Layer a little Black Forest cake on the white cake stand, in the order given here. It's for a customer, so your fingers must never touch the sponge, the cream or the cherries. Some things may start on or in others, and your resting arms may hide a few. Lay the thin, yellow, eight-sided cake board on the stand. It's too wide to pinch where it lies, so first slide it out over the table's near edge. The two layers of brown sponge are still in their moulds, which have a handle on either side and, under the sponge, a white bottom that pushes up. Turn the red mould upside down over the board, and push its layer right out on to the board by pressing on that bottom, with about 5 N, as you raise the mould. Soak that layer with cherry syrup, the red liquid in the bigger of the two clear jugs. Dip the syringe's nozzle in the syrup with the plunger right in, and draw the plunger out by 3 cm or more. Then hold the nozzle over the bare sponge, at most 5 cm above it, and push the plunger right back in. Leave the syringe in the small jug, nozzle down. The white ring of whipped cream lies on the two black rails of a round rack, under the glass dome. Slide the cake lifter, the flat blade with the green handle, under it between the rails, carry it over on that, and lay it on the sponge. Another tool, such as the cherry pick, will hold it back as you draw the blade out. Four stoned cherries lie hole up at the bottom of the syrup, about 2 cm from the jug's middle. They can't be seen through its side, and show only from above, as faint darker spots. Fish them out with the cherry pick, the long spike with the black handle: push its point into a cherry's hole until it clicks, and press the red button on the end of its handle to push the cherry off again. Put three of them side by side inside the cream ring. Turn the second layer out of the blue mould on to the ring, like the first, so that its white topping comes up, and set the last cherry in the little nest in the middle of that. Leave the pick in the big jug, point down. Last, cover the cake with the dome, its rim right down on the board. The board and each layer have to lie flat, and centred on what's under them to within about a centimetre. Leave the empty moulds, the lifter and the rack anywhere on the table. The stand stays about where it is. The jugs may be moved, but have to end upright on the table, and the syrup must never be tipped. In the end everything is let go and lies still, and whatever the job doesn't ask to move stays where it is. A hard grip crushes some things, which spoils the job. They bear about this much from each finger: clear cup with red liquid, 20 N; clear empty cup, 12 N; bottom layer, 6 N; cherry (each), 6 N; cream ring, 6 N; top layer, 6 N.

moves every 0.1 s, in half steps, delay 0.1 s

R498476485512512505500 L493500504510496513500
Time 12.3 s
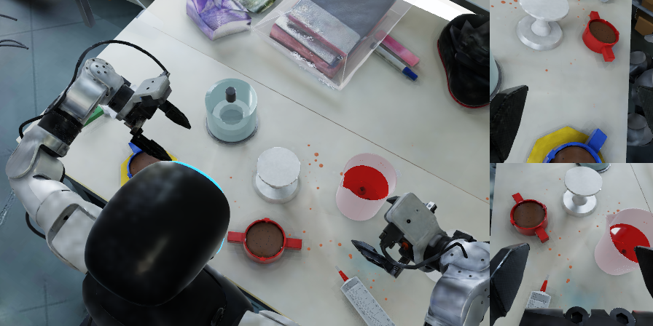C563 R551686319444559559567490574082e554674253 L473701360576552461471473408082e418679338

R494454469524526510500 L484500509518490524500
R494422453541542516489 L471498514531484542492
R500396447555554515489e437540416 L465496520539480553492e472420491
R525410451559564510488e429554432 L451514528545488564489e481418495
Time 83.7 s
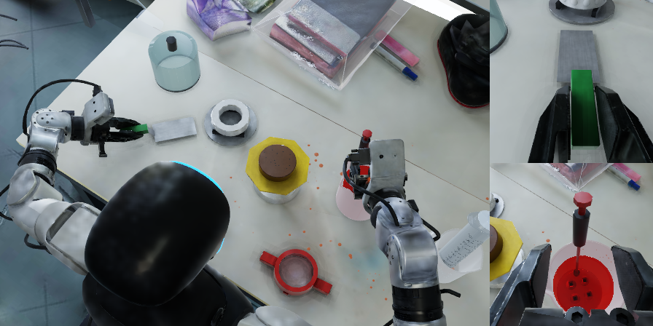C563 R554690348499551586600495504046e557674266 L449725382588543522524500403016e416690329

L500494504
L501496502
L501496502
hold
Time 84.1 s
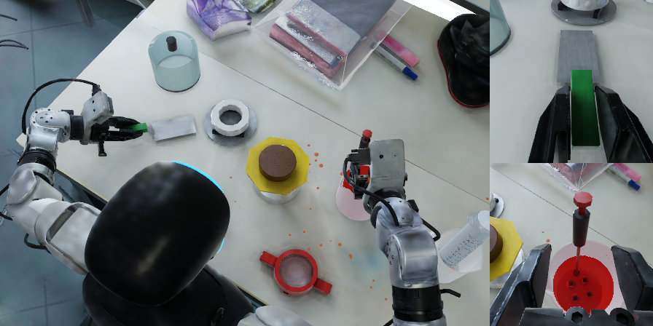C563 R554690348499551586600495504046e557674266 L449725382588542523525501403016e416689329

hold
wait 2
L510498501
L519498505
L524500505
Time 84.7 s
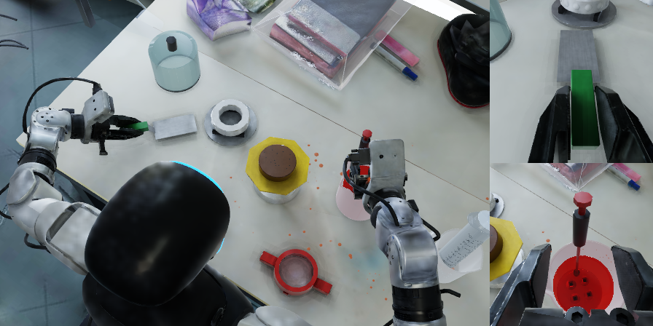C563 R554690348499551586600495504046e557674266 L450724383588542523525502403016e416689329

L523504503
L524506502
L524510502
L524512502
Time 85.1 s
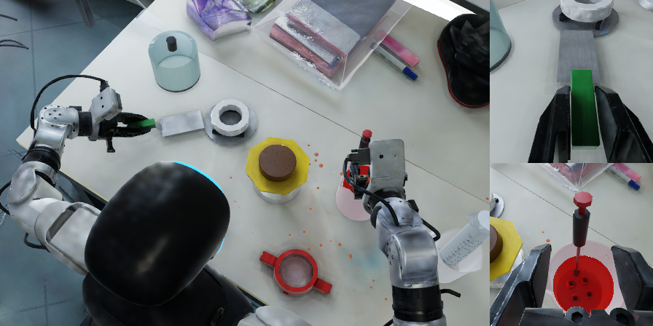C563 R554690348499551586600495504046e557674266 L454723384588541524525502403016e416689329

L523512501
L523510501
L526508501
L526508501
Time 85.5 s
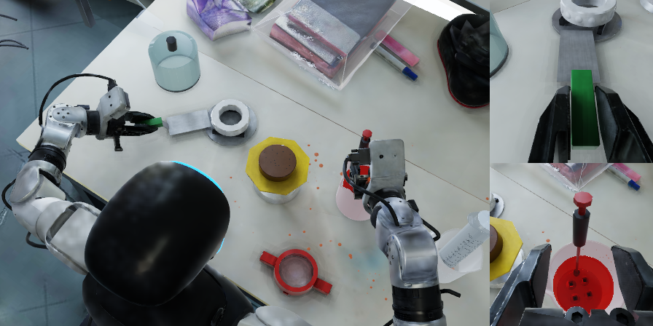C563 R554690348499551586600495504046e557674266 L458724385588541524525502403016e418690330

L526508501
L518508499
L511508499
L510508490
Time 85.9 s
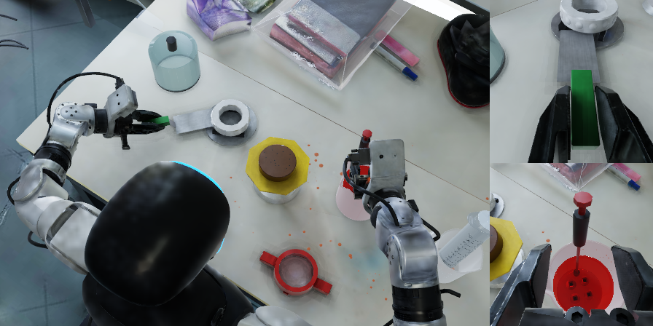C563 R554690348499551586600495504046e557674266 L461724386588542523525501403016e418690330

L515506482
L518504476
L518500478
L515498478
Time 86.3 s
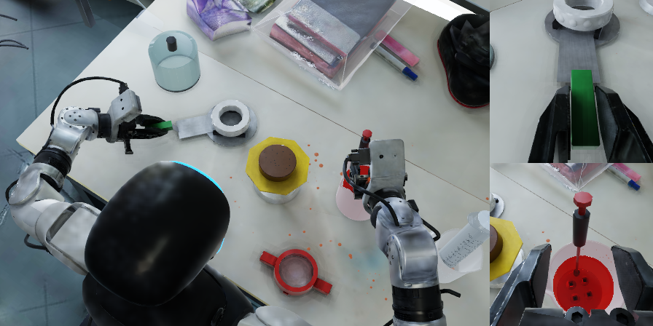C563 R554690348499551586600495504046e557674266 L463725383587543523525501403016e416691328

L516498479
L515496478
L516496479
L515496478
